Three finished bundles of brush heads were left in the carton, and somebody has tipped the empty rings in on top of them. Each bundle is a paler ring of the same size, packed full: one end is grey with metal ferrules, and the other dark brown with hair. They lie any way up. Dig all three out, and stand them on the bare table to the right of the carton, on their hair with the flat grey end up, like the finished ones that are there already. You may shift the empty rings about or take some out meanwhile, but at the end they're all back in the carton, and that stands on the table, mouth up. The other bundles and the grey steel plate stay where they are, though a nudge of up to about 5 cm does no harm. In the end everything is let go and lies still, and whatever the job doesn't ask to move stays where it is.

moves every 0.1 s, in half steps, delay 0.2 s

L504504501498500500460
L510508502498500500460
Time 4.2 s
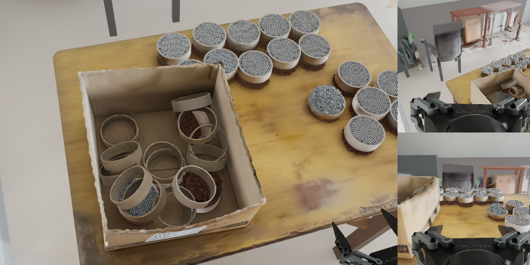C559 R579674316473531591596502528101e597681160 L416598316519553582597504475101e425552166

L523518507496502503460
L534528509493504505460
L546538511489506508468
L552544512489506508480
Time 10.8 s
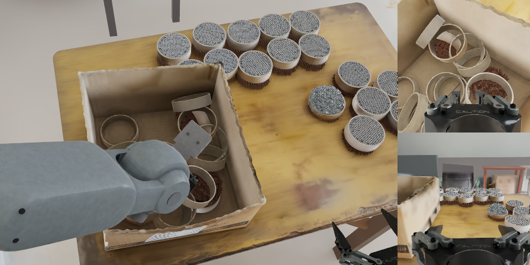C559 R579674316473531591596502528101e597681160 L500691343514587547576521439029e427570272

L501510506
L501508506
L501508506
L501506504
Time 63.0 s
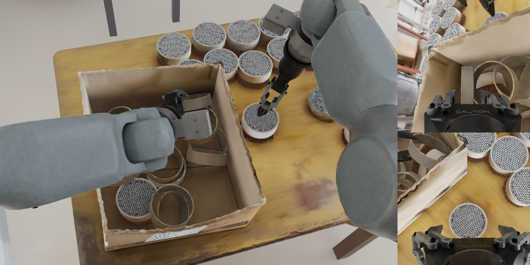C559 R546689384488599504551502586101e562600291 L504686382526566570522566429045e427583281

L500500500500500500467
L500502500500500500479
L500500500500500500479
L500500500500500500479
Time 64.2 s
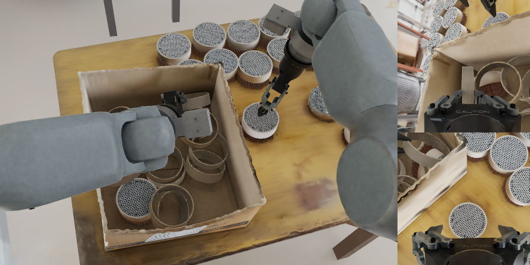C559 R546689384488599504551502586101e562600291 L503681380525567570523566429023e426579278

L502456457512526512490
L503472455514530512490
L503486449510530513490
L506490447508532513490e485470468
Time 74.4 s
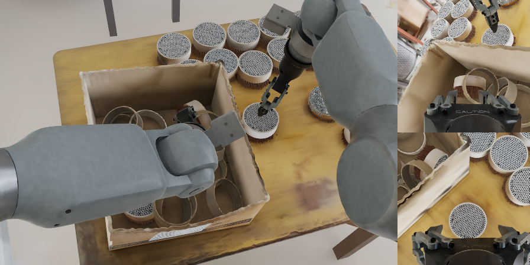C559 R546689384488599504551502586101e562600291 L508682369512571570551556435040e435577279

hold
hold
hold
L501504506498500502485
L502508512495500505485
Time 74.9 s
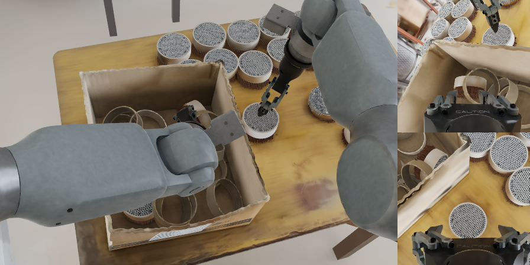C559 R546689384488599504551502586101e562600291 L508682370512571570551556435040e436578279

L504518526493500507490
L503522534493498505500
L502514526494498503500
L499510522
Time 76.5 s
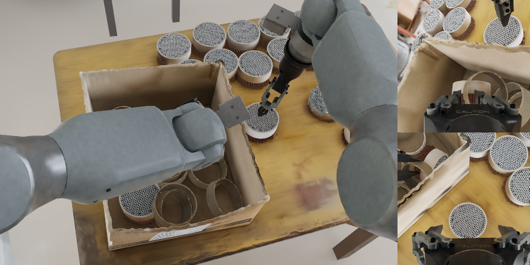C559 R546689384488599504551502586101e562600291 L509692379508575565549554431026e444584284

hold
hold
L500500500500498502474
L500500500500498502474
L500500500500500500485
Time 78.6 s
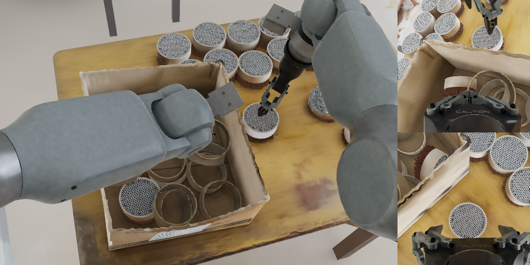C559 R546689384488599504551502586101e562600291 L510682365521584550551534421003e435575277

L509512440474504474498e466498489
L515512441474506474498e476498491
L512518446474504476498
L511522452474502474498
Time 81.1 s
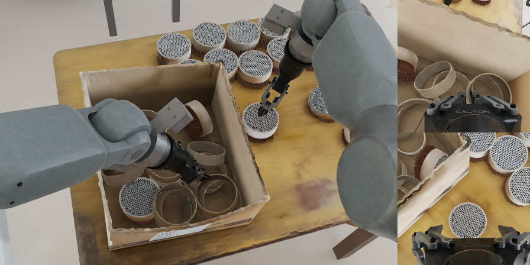C559 R546689384488599504551502586101e562600291 L515698343554583517550485414030e423582279

L500500500500500500540
L500500500500500500540
L500500498500500500532
L500500500500500500519
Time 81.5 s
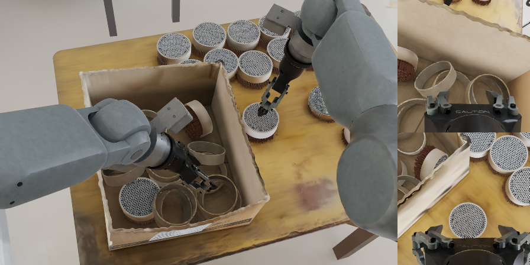C559 R546689384488599504551502586101e562600291 L515698343554583517550485414082e423582279

L500500500500500500508
hold
hold
hold
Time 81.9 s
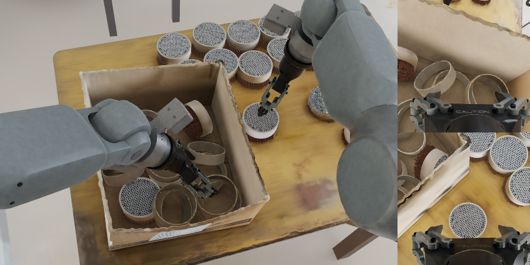C559 R546689384488599504551502586101e562600291 L515698343554583516549485414101e422582279

hold
L498494500
L496486501
L491470495
L488460490
L489446518506500501500
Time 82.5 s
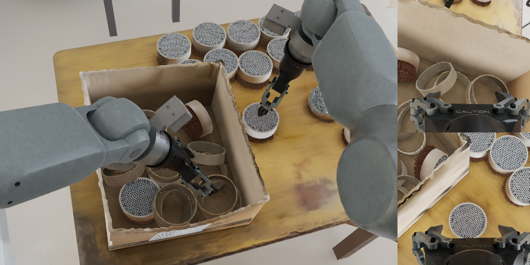C559 R546689384488599504551502586101e562600291 L514695343554583517550485414101e422580277

L489440546514498502500
L491448564521496503500
L494460566523496503500e521478491
L495468563521498505500e524484496
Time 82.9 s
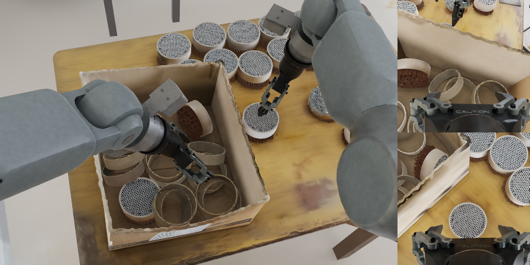C559 R546689384488599504551502586101e562600291 L511684351552582525551494414101e421576274

L494480541513498504500
L497486547512498502500
L499484561519498503500
L496482569521496505500
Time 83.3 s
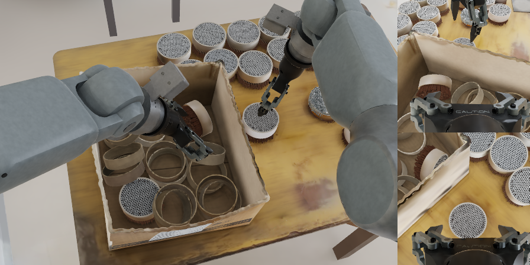C559 R546689384488599504551502586101e562600291 L510679361550579535552505415101e424574273

L497490545512498502500
L499508535508498501500
L499520535509498503500
L502522530507500503500e495532521
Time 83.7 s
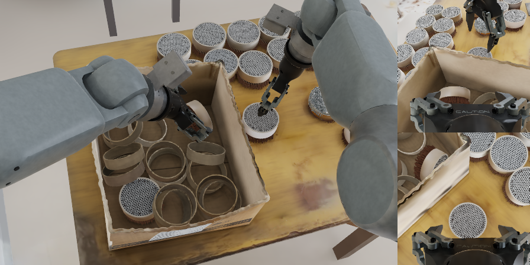C559 R546689384488599504551502586101e562600291 L510677372547576545554515417101e426576276

L502514526506500501500e487534518
L501508522
L503506518504500499500
L503502510
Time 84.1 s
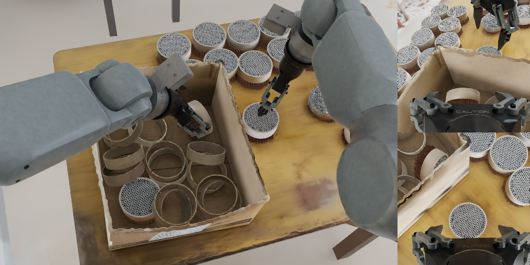C559 R546689384488599504551502586101e562600291 L509681378546575548554520418101e426580279

L505506503
L502512502e487520508
L504516501e485526510
L504514501
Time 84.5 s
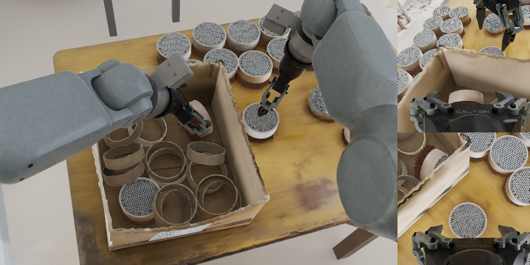C559 R546689384488599504551502586101e562600291 L510683379546574549553521418101e426582280

L504506501
hold
hold
hold
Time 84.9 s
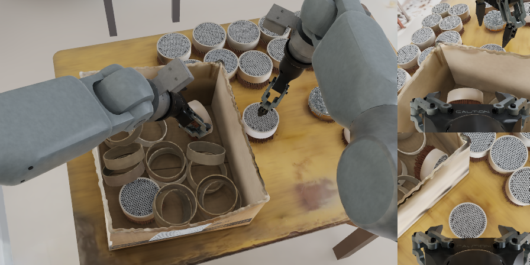C559 R546689384488599504551502586101e562600291 L510685379546574549554521418101e424586281

hold
L503508504499500496500
L503518506499500494500
L500540512499502492500
L503552518499502492500
L498558516
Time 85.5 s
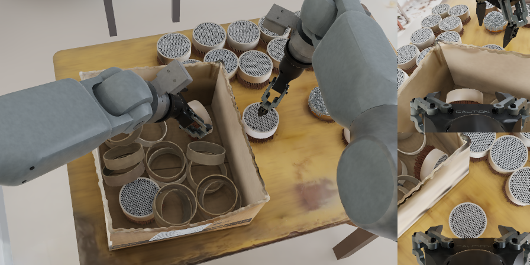C559 R546689384488599504551502586101e562600291 L511688381550572549554519418101e424589283

L502548514e501544518
L504536512e498540514
L501528510
L501520510
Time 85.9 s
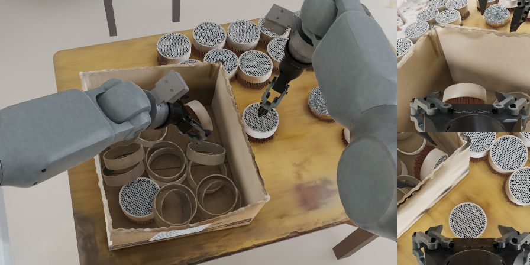C559 R546689384488599504551502586101e562600291 L512700383551572548554517417101e425597287

L503520508
L503512504
L501508504e490518503
L501512504e490522503
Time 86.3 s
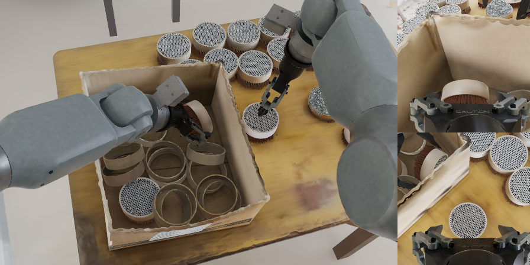C559 R546689384488599504551502586101e562600291 L512703385551572548554517418101e425602288

L499514504
L499510504
L501508504
L502508502
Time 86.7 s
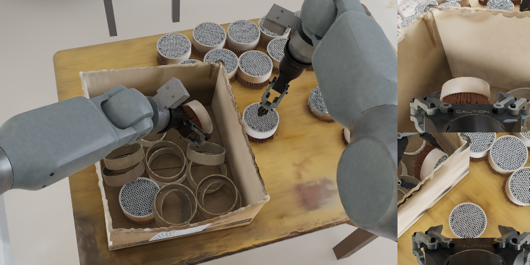C559 R546689384488599504551502586101e562600291 L512705385550572548554517418101e425604289

L502504502
Le492510501
Le492510499
hold
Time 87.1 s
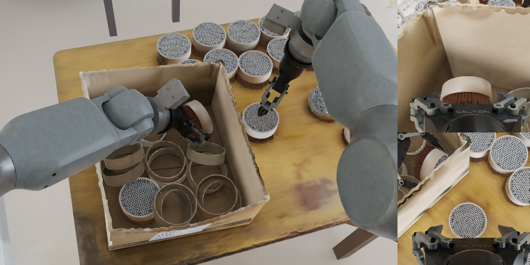C559 R546689384488599504551502586101e562600291 L513706386550572548554518417101e425605289

hold
hold
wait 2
L500500500500500500460
L498502500500500500460
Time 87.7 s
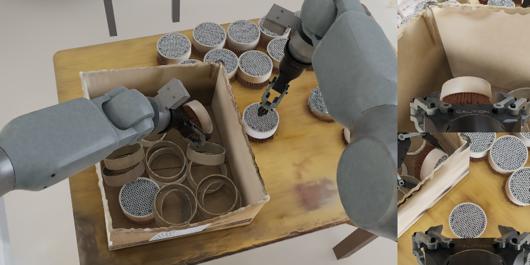C559 R546689384488599504551502586101e562600291 L512706386551572548554517418101e424606289

L498502500500500500460
L500502498500502500460
L500502498500502500460
L500502498500500500460
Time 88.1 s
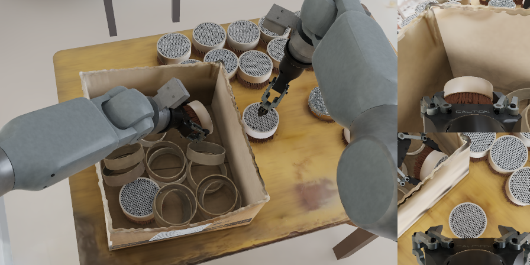C559 R546689384488599504551502586101e562600291 L512706386551571548554518418080e424606289

hold
hold
R495492497499502506500 L500496498
R493484493499504510500 L500492498
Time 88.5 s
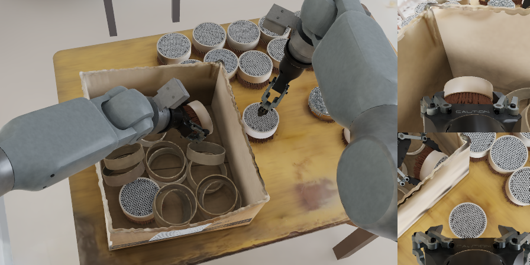C559 R546689384488599504551502586101e563599291 L512706386551571548554518418080e424606289

R485466484499506520500 L499478496
R476454477496508529500 L500464498
R476446473497508533500 L500446500
R471446470497508533500 L502436500e484474488
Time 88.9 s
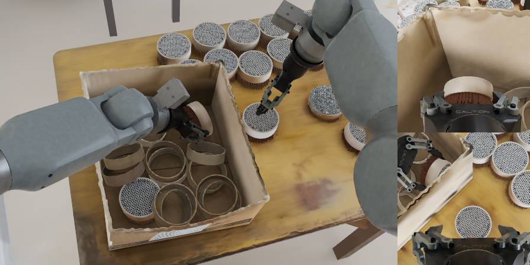C559 R543683382475597504554511583101e569596288 L512704385550572548554518418080e423604288

R471444470497508533500 L503414493503502495490
R471444470497508535500 L504398487507506493490
R473446470497508535500 L511392476514516488490
R473444468495508535500 L515398467520524483490
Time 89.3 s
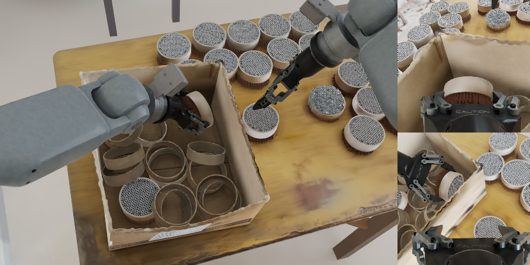C559 R538671376452587504555526579101e580590283 L511688383552570548553518417080e417598284

R469444468495506535500 L512414460522524483490
R471442468497506535500 L512418462524522482490e454478464
R471442468497506533500e540484468 L516424457526524482490e459482468
R473442466495506533500e536484468 L512432458526524484490
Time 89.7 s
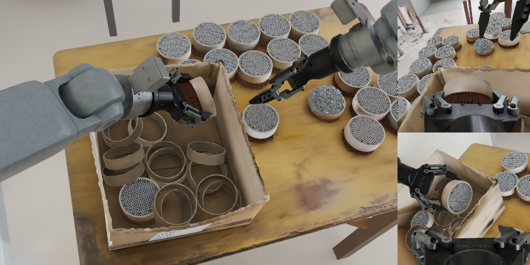C559 R533659370431572505550542575101e591588276 L514669376569555548541525412080e407593277

R475444465495506533500 L510438458524522482490
R477444467495506533500 L512434460526520482490
R473442466495504533500 L510436460526520484490
R471444466495504531500 L512436462526520484490
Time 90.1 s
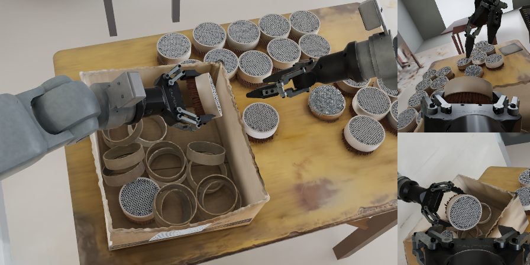C559 R528646364416553507542556571101e599586270 L516656368582537544530537412080e399592272

R480462475495504523500 L508452473518514487490
R485474482496500515500e504490489 L506468483511508492490
R493486491499500506500e493488497 L503480491506504497490e499492496
L504486497e504490497
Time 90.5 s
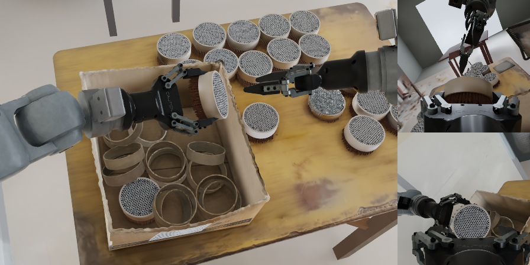C559 R524637359408538508532566568101e605587265 L518648361589525539525546415080e395594269

L502492502
L502494502
L502492502
L502492502
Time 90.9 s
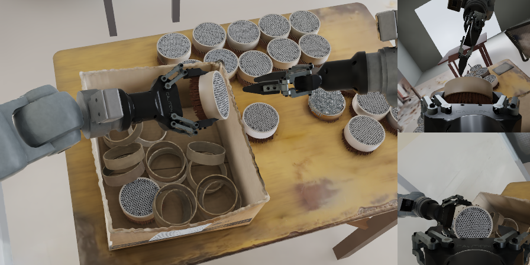C559 R524636359408538508532565568101e605586265 L518647361589524539524547415080e395593269

L502494502
L500494502
L500496500
hold
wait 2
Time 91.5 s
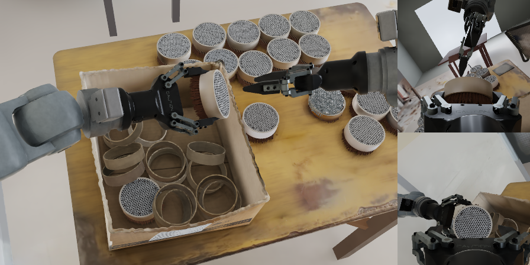C559 R524636359408538508533565568101e604586265 L518646361589524539524547415080e395593269

R494506503
R488512504
R472526504
R460532504
R472522500
R475516498
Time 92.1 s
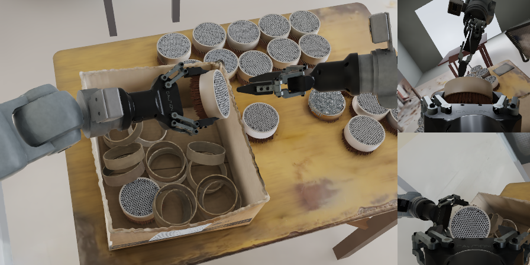C559 R520640360408538509533565568101e603586266 L518646361589524539524547415080e395593268

R472516500e482494513
R469518497e478494513
R479516497
R484510500
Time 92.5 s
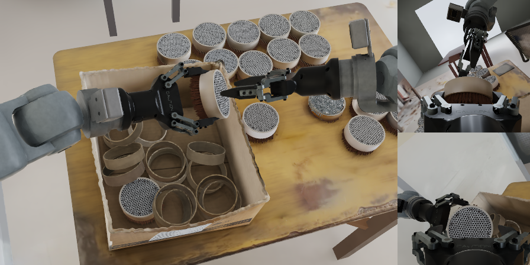C559 R514643360408538508532565568101e601586269 L518646361589524539524547415080e395593268

R484510498
R486510498
R486508498
R484508498
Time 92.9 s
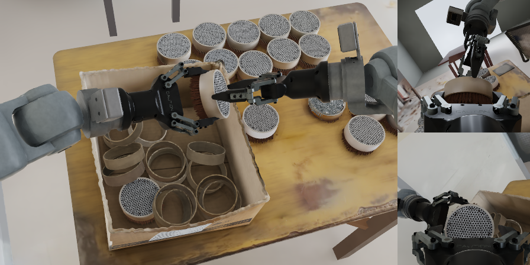C559 R512645360408538508533565568101e599586270 L518646361589524539524547415080e395593268

R488506498e485494506
R492506499e485492506
R496506499
R496502499
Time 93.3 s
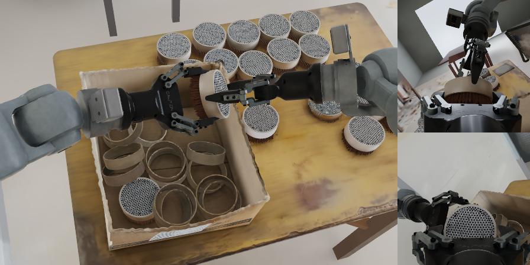C559 R509646360408538508533565568101e597585271 L518646361589524539524547415080e395593268

hold
hold
hold
hold
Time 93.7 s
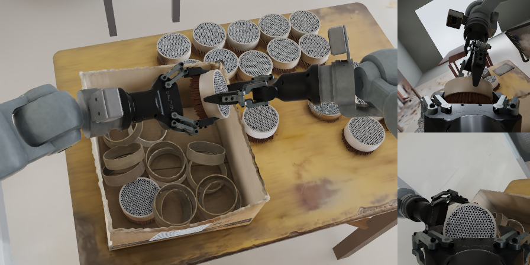C559 R509646360408538508533565568101e597585271 L518646361589524539524547415080e395593268

R500500500500500500460
R500500500500500500460
R500500500500500500460
R500500500500500500460
R500500500500500500460
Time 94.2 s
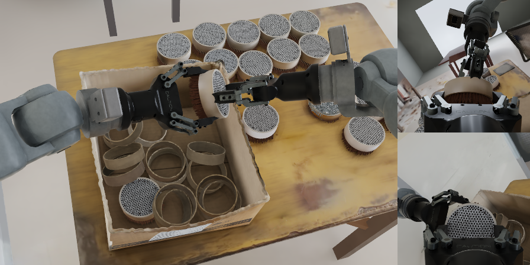C559 R509646360408538508532565568077e597585271 L518646361589524539525547415080e395593268

R500502500500500500460
hold
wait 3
L502500500500500500522
L502500500500500500522
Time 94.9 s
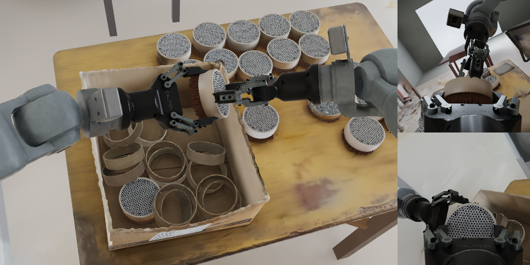C559 R509646360408538508532565568077e597585271 L518646361589524539525547415080e395593268

L502500500500500500519
R500496500 L494506503498498500506
R500496500 L494506503
L494504503
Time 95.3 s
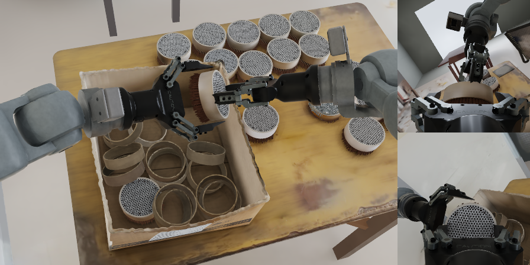C559 R509647360408538508533565568077e597585271 L519645361589523539524548415101e395593269

L496504503
hold
R512490500 L492506501
R524484500 L484508500
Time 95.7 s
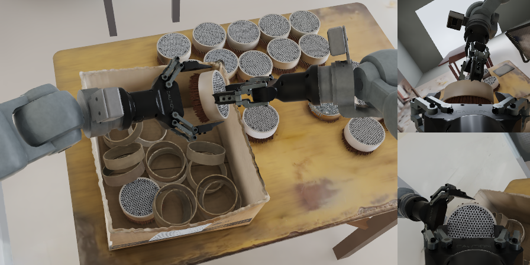C559 R509647360408538508533565568077e597585271 L518646361589523539525547415101e395593268

R551480504501502496490 L472514500
R567480504501502490490 L465520499
R564480507502502490490 L467520499
R555492506504502483490 L455520507
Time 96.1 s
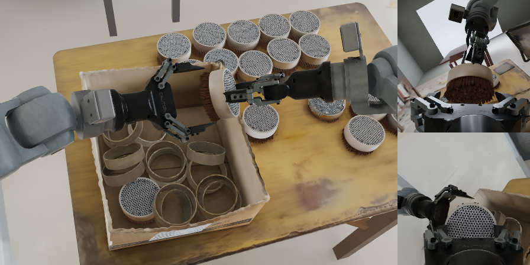C559 R517644359409541507535564568077e598583269 L513648361589523539525547415101e392594267

R557506504500502476490 L441520511
R551502504500502476490 L438520515
R543506506503504477490 L446502528
R541512506501504478490 L450488542
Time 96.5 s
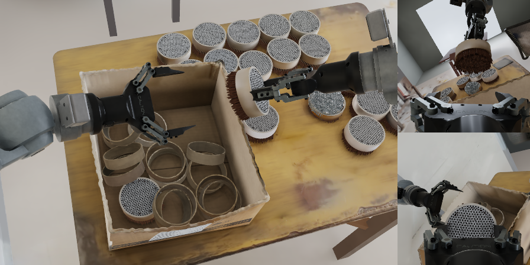C559 R528644360416554509544558569077e598579266 L503652363589523539525547415101e389597265

R541516502499502478490e473472496 L443480553
R527510502500502486490e474476500 L463484536
R529514504502502484490 L469478539
R539524502501502478490 L470470545
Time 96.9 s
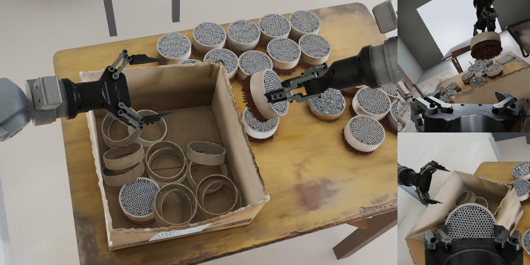C559 R535646361424565510553551568077e595574264 L493651371589524539525547415101e389599265

R541524502498502476490 L464462556
R547530505500504472490 L473468547
R555540506499504466490e454472505 L479474537
R555548502497502464490e443474511 L491486520
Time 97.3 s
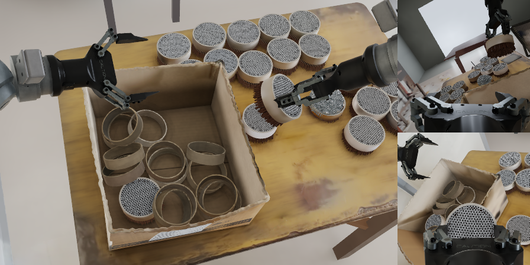C559 R543652362437577512562541567077e590571265 L487645379589524539525547415101e390599267

R553554502499502464490 L497492509
R535532503499502478490
R528536498497500480490 L504498499
R539552502498500472490e452496519 L504498497
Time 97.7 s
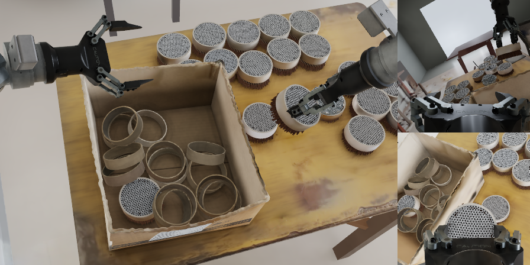C559 R552662362456589511570527566077e581567267 L486644382589523539525547415101e392600269

R530546500497500478490e454496519 L504498497
R528550498497498478490
R535562501498498474490
R526564496496498476490
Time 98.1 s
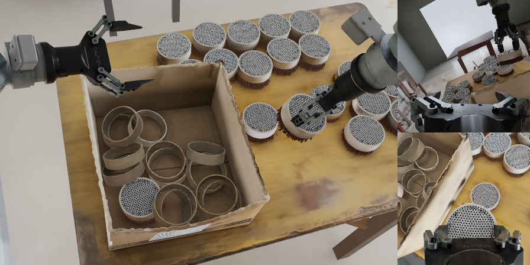C559 R558670363471595510574515566077e574567270 L486644382589523539525547415101e392600269

R521566495495498482490
R522572497497498482490
R520576497498496484490
R509568495497498490490
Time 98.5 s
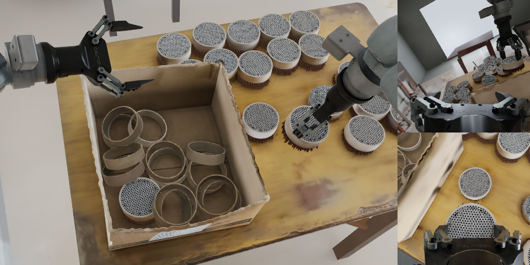C559 R563684363486599509574505567077e570570274 L486644381589523539525547415101e392600269

R506560497
R502550498
R500532498
R500526498e513514506
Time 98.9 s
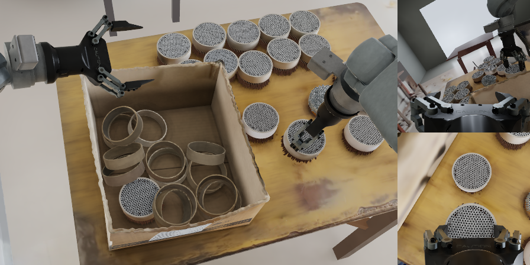C559 R564696363490599507573503568077e569575277 L486644381589523539525547415101e392600269

R500524500e515514506
R501526496
R502522498
R502514498
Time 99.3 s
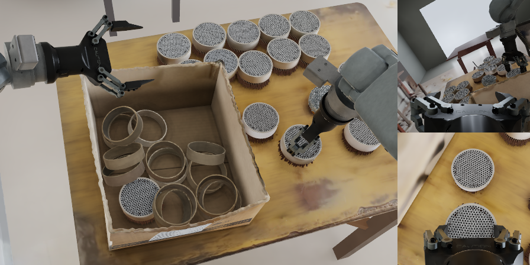C559 R564700363490599507574503568077e570577279 L486644381589523539525547415101e392600269

R500514500
R502516500
R502518500
R502512500
